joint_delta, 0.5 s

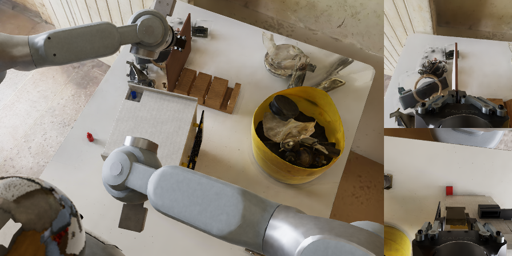R joints -100 -62 102 132 18 8 -67, 282 -15 240, 25 7 -96, -24 97 0, 42. L joints -39 -55 67 -82 -146 26 -68, 696 169 197, 56 8 -83, 15 -99 1, 5. Camera 43 -229 1156, 40 22 -89, 47 -88 0

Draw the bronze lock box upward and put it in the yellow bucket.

R527614419533443544492458 L506498532499511478528495
